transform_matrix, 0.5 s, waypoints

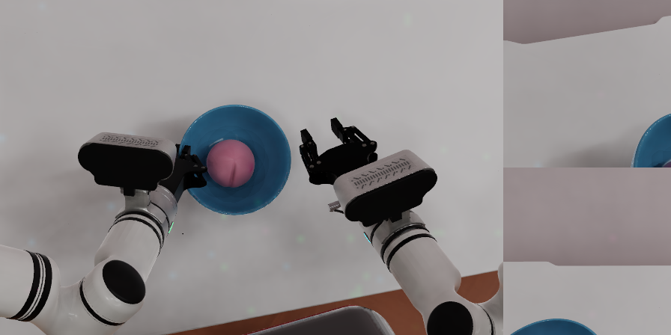R 343 -99 159, 80 21 -56, 20 -98 -8, 35. L 366 82 108, 59 -26 -77, -32 -94 7, 5. Camera 109 36 1068, 22 -4 -97, -18 -98 0
right matrix: 0.562 0.199 0.803 0.343 0.047 -0.977 0.209 -0.099 0.826 -0.080 -0.558 0.159; gripper: 0.035
left matrix: 0.743 -0.322 0.587 0.366 -0.206 -0.944 -0.257 0.082 0.637 0.070 -0.768 0.108; gripper: 0.005

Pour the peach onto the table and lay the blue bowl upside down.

right matrix: 0.560 0.198 0.805 0.344 0.046 -0.977 0.208 -0.101 0.827 -0.079 -0.556 0.158; gripper: 0.034
left matrix: 0.734 -0.365 0.573 0.375 -0.242 -0.929 -0.281 0.053 0.635 0.068 -0.769 0.109; gripper: 0.000
